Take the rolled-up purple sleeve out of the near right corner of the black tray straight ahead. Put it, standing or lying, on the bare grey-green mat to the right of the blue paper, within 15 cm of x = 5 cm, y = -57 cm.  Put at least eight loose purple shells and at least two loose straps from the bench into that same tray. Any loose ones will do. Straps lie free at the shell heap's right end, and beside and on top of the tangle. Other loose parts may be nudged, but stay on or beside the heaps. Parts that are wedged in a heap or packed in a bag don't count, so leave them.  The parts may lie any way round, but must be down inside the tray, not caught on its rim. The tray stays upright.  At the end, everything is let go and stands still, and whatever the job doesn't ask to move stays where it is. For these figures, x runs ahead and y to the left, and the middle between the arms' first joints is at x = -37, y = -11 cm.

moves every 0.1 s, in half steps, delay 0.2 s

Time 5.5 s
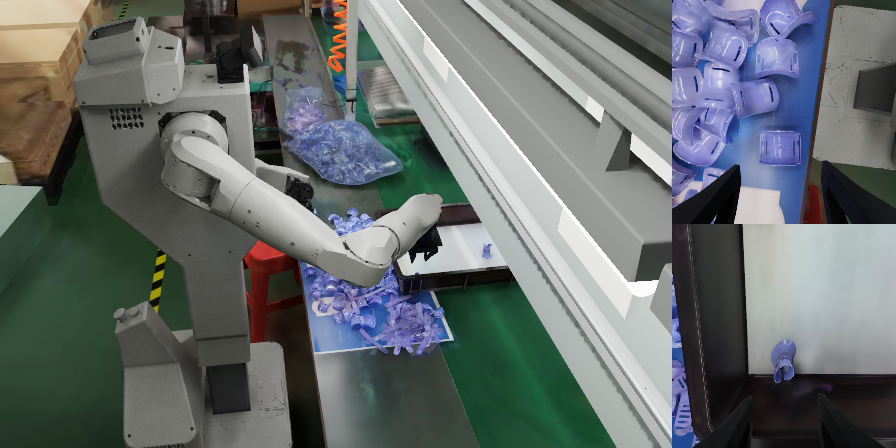C535 R561801641497598520599500516039e512725537 L480811654508595469403501475050e388770734

R491560509494500499500 L496552497e463524444
R491556505 L498544498e462526440
R494550501 L495540489
R496536501 L490530484
R498528502e486528510 L498522500
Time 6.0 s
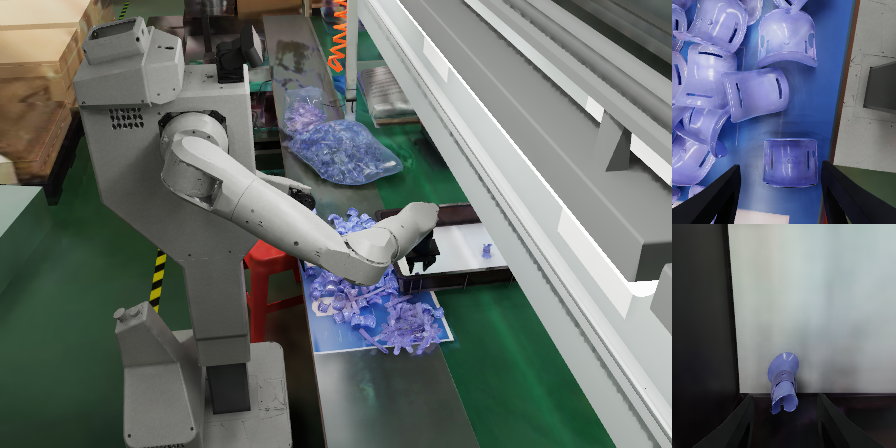C535 R561813641498599514599500515039e512729542 L481822654509595470403501475050e383773726

R498516502500500502468e489522507 L502510502500500500465e486510472
R492512503500500502468 L501508504500500500465e485508474
R492506503500500502480 L498506498500498500478
R496502501500500502490 L493508495500500502488
R498502502500500500490 L494506499502500502488
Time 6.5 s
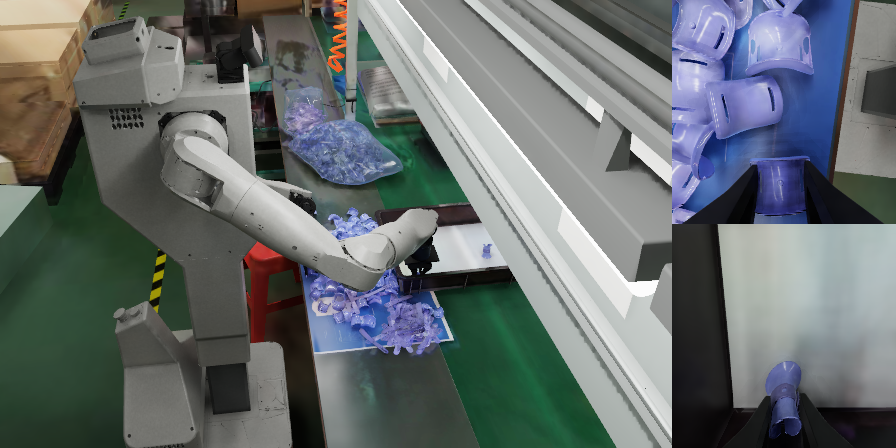C535 R561818641498599514599500515018e510733544 L481824653509594468403501476028e380775721

R498502502500500500490 L494506499502500502488
R496472501504500501490 L496490499
R498440500 L496476499
R500446500504500501490 L498476502e492504485
R517440496504502499490 L505472505e487508476
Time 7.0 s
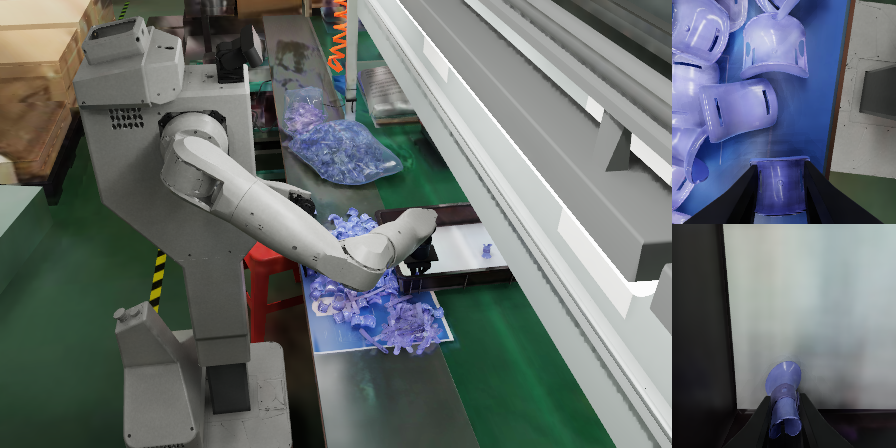C535 R559816642497599514599501516018e510733543 L480824653507595468403499476028e380775720

R513444496504502499490 L506470499
R503446494504500501490 L497472490
R503466496 L503482496
R505470497 L504486503e491506479
R503472496502502500490 L502484502e488508472
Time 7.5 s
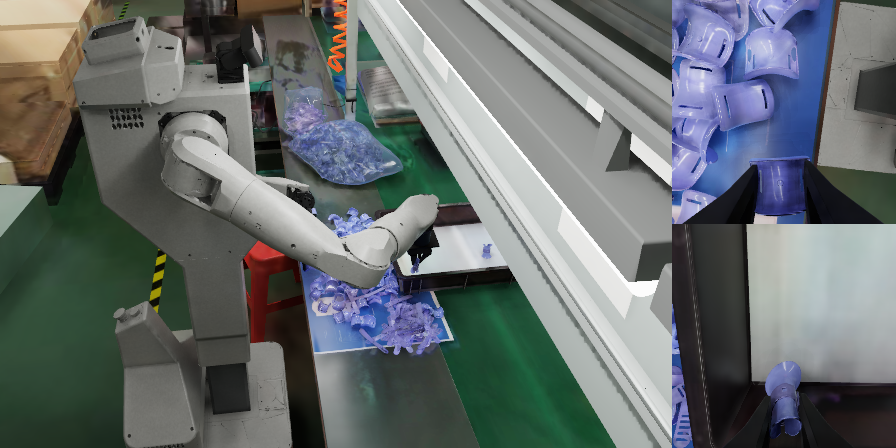C535 R560803642497598518599500516018e511728539 L480818653507595469403499476028e379776718

R502472498 L506482497
R506474497504502501490 L501486492
R506478497 L502490498
R503480496 L504488501e494504487
R503482496 L502488502e492504483
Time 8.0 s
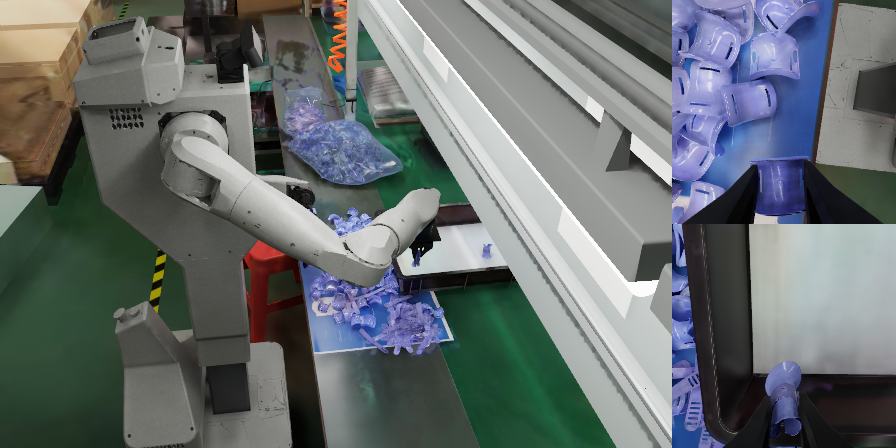C535 R560798642496598519599500516018e512725538 L480816653507595469403499475028e378777715

R502480498 L504488499
R502482498 L501492496
R502488498 L502494500
R503494496 L504496503
R503496496 L504496503
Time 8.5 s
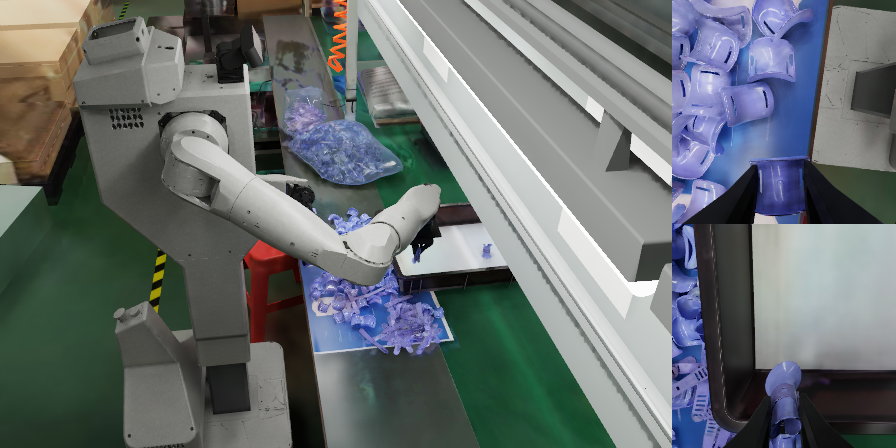C535 R560795642496598520599500516018e512724537 L480814653507595468403499476028e378778713

R503496496
R502496498
hold
hold
hold
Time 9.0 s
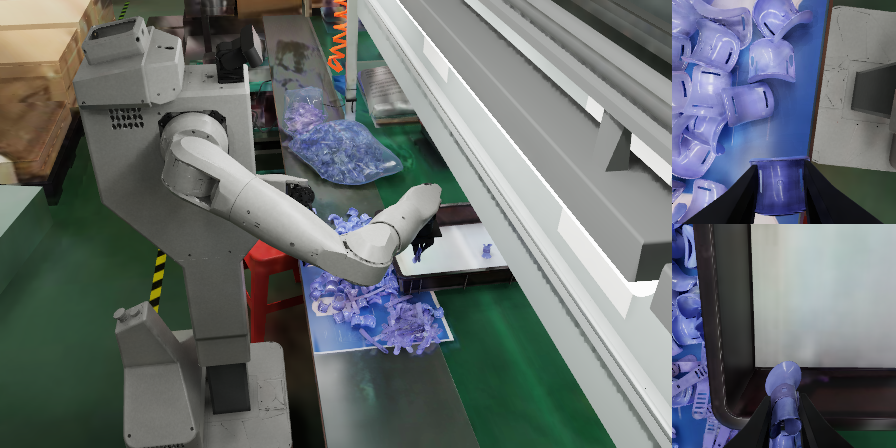C535 R561794642496598520599501516018e512723536 L480814653507595468403499476028e378778714

hold
R495498477 L525492512498502500490
R490498456 L549484523498506500490
R489498436 L570478532498506498490
R490498428 L580472535499506496490
R492498444 L557480526498506498490
R489498448 L553484524498506498490e559492541
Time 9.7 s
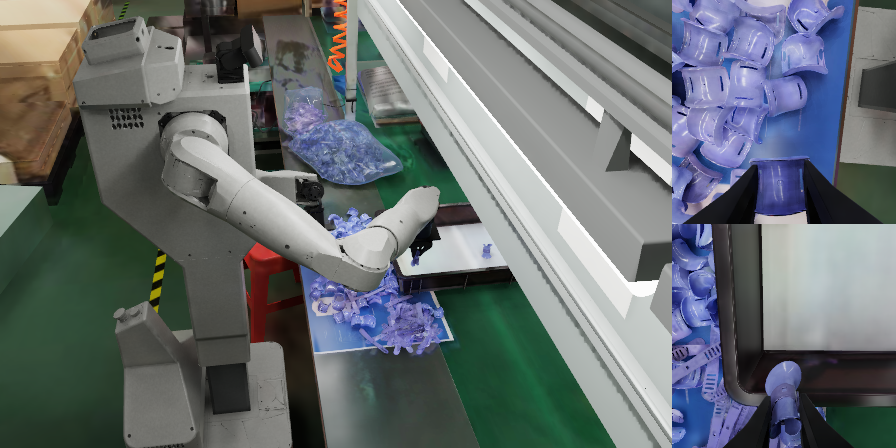C535 R559793634497598520599500516018e510722529 L488811657506594467402499479028e386779715

R487498446 L557482526498506500490e568486550
R486500454 L548486531
R490502442 L561478537501504496490
R487504438 L563478527498508498490e565482539
R487504448 L550486521498506500490e560476547
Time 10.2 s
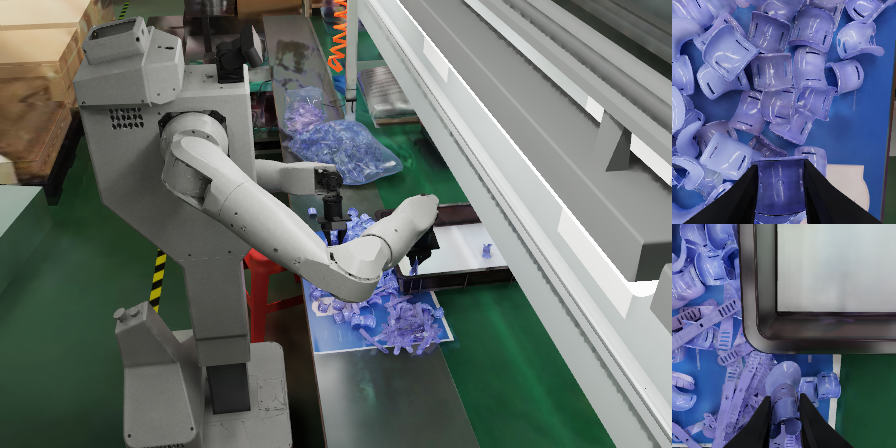C535 R556791622497598520599500515018e505719518 L501806664505594466401499483028e400777723

R488508442 L556482532500506498490
R485508437 L569476542
R483506449 L557482528500504498490e557474538
R487512438 L556482522498506500490e561466543
R485514433 L558484534500508500490
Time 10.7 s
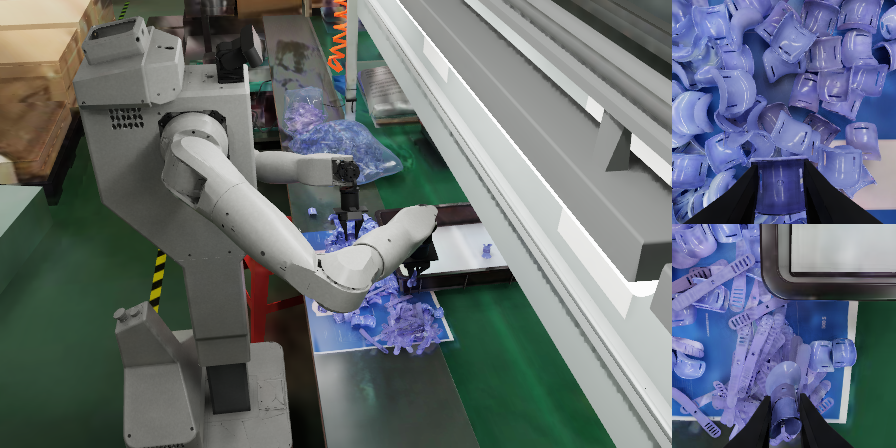C535 R553791609497598520599500515018e499717507 L514803670504593464401499488028e413774730

R486514443 L559486539
R485518437496500499490 L557486528500502498490e552468530
R483522433 L557488524498506500490e556462534
R484518443 L548494529
R485520433 L563488541503502496490
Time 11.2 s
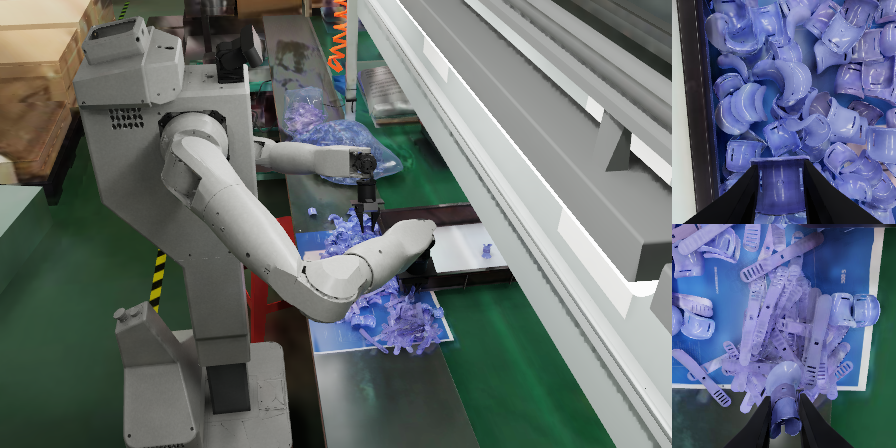C535 R551793594497598520599500515018e491714498 L525800674501592462400498493028e426768736

R484522429496500499490 L557492528e548470517
R485520433 L546500519500504500490e544470520
R483520433 L546494521
R483520433 L554492532500502498490
R482520439496500499490 L545496522
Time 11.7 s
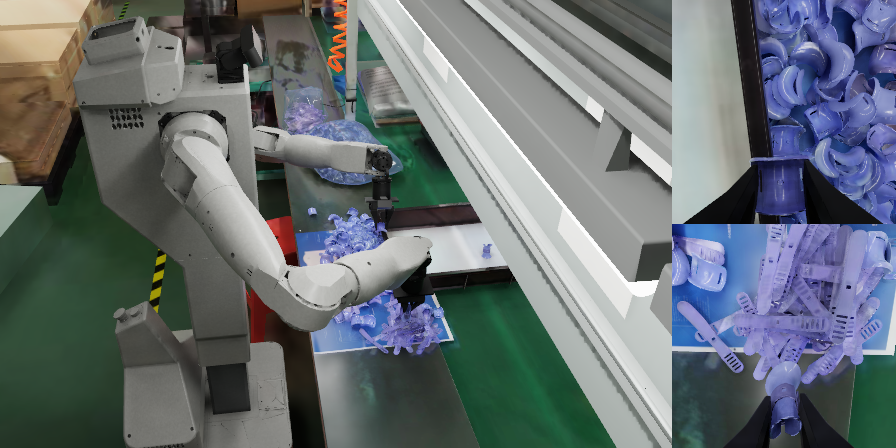C535 R547796579497598518599500515018e483712489 L537800680500593462400498497028e437761740

R481522431 L540504514498504500490e537474509
R481522431 L541510512498506500490e539472511
R484518439 L541508522
R483524431496500499490e457498476 L542512530503500496490
R483528431e457500476 L538526517500502498490
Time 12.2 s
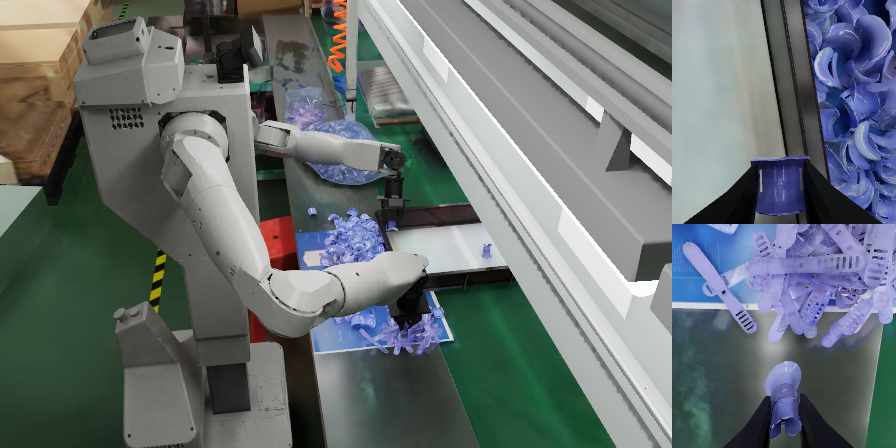C535 R544800565497599517599500515018e474709482 L546802685497592462400498501028e445757741

R478532438 L529532508
R478546442 L518546501500504500490e517494492
R487550452496500499490 L512552500e513496496
R487550460 L510550503
R487534476 L509524505
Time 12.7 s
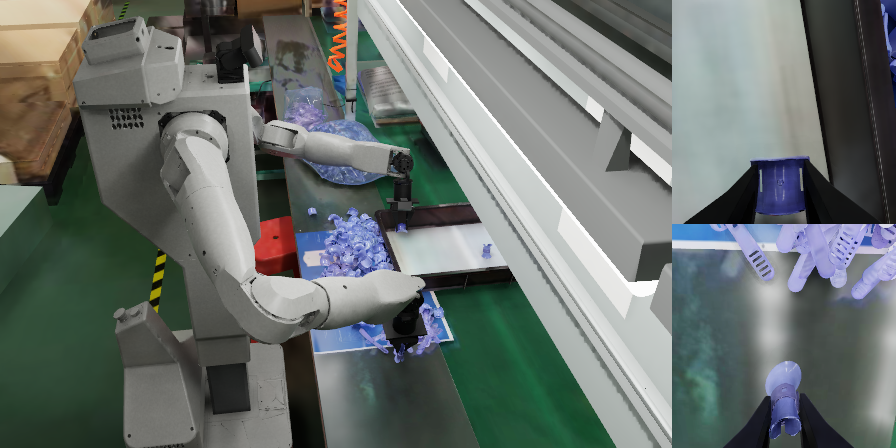C535 R541806551498599515599499516018e466708478 L553809689498593463400499503028e449756739

R493528489 L504524501
R499528496 L503528496
R499528496 L503530496498502500490
R494526497 L501526496
R494522501 L501522496
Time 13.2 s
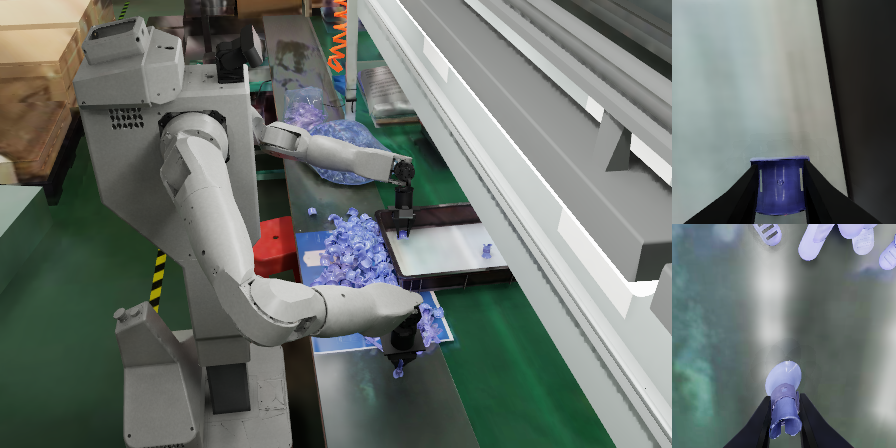C535 R540812546499599514599499515018e465709477 L555816690499593463400500503028e451757737

R498520500 L501518496
R498518500 L498518498
R496520499 L498520498
R496520499 L498522498
R496514499 L498516498
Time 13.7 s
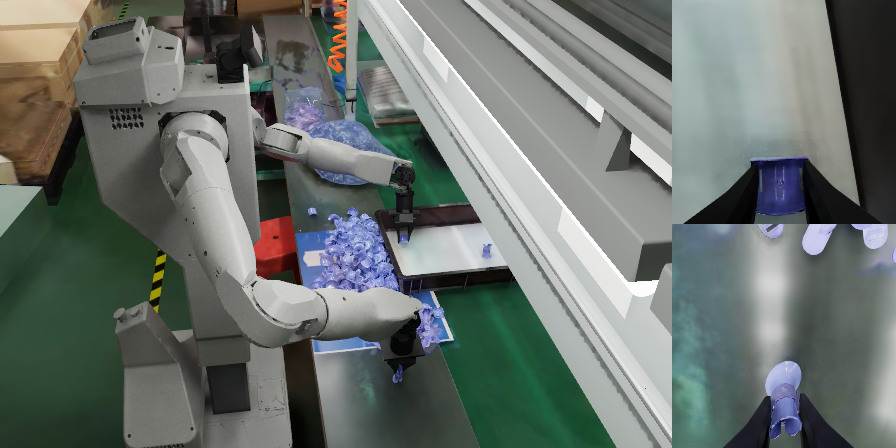C535 R540816545498599514599499515018e465710478 L556820690499593462400500503028e451758736

R496510501 L499508496
R498506502 L498504498
R498506502
R498506502
R498506502
R498506500
hold
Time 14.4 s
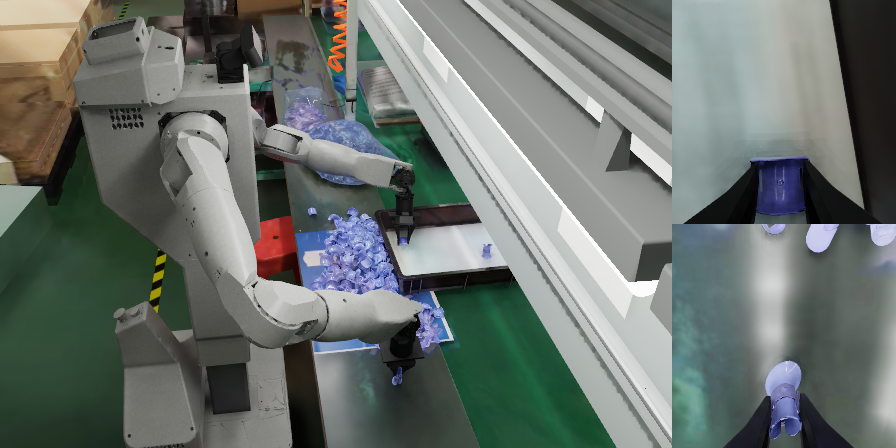C535 R539818545498599514599500515018e466711478 L556822690499593462400500503028e451758735

hold
hold
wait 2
R498500500500500500523 L500500500500500500515
R500500500500500500523 L500500500500500500515
R500500500500500500518 L500500500500500500512
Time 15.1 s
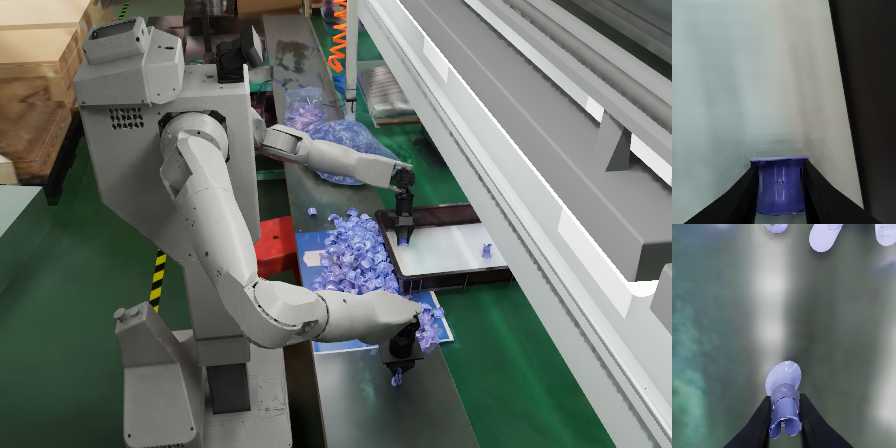C535 R539818545498599514599500516020e466711478 L555822690499593462400500503029e451758735

hold
hold
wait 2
R500480500 L500470498500502500500
R500462500504500501500 L498440498500504500500
R499436508508498501500 L495408493500508500500
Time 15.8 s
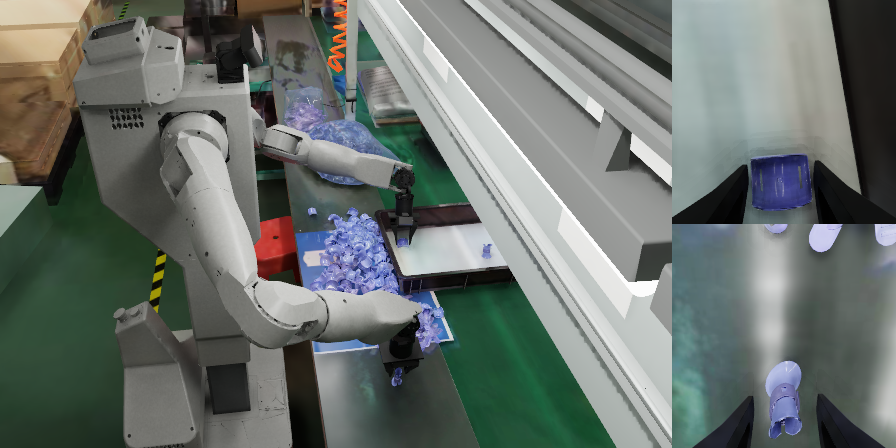C535 R539818545498599514599500516039e466711478 L555822690499593462400500504040e451758735

R503420508508496501500 L496394499500508500500
R501432522508488499491 L488404488500510498505
R497454538510480499491 L477426475501514496505
R493476535510484501494 L473456476500512498500e500474530
R489492537508484503500 L460482466500514502500e496478526
